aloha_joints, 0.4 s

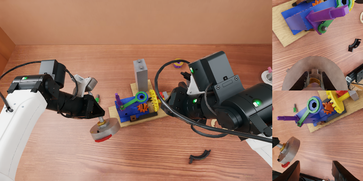R joints 29 79 82 -62 -17 47, 264 -46 282, 30 49 -82, -14 -83 -55, 39. L joints 4 87 72 -70 36 10, 281 176 199, 13 -57 -81, -17 -82 55, 14. Camera 54 8 754, 49 8 -87, 5 -100 -6
[0.069, 1.510, 1.252, -1.223, 0.620, 0.182, 0.15, 0.512, 1.373, 1.437, -1.090, -0.296, 0.818, 0.42]

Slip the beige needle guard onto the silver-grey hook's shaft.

[-0.111, 1.485, 1.345, -1.208, 0.646, -0.121, 0.00, 0.440, 1.435, 1.550, -1.212, -0.441, 0.884, 0.42]
